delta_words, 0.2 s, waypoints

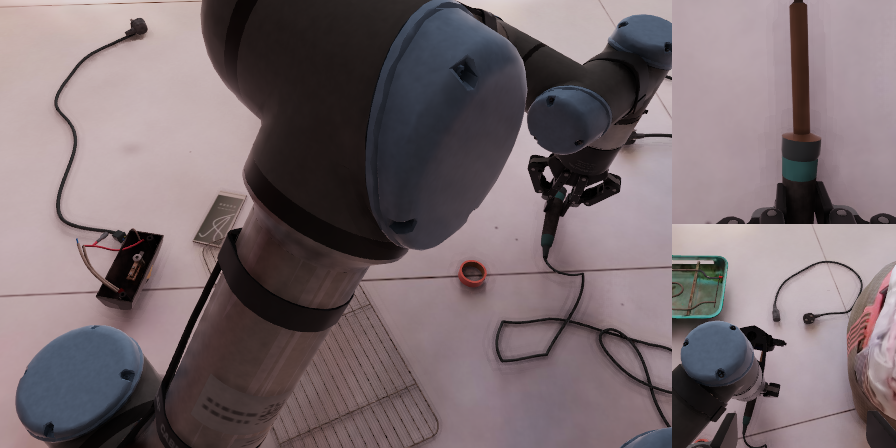R 428 283 429, 9 86 50, 98 0 -17, 87. L 356 671 522, 1 100 0, 93 0 -36, 22. Camera 715, 0 81 59, 100 0 0

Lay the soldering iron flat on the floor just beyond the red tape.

L down 21 away 3 tipaway 0 close 22
